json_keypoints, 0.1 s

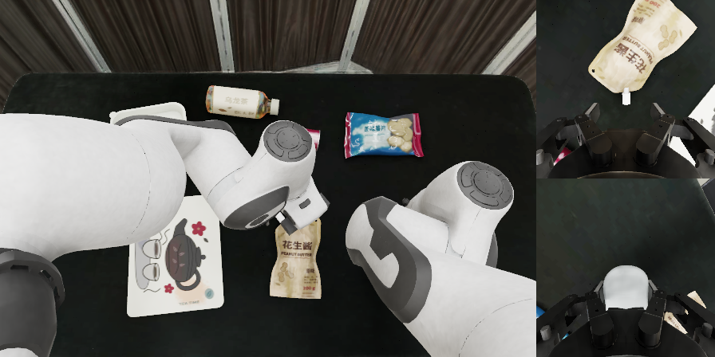R 331 -268 100, 0 0 -100, -82 57 0, 59. L 396 -28 67, 0 0 -100, -63 78 0, 78. Camera 157 -9 857, 37 2 -93, 5 -100 0
{"right": {"points": [330.7, -268.6, 220.4, 363.0, -290.9, 100.3, 298.0, -246.0, 100.5]}, "left": {"points": [396.8, -27.4, 187.1, 365.7, 10.3, 67.0, 427.1, -66.2, 67.2]}}

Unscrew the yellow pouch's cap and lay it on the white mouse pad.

{"right": {"points": [330.6, -268.5, 220.4, 346.6, -279.6, 100.4, 314.4, -257.3, 100.4]}, "left": {"points": [397.2, -26.1, 180.8, 379.4, -3.6, 60.7, 415.9, -49.0, 60.9]}}
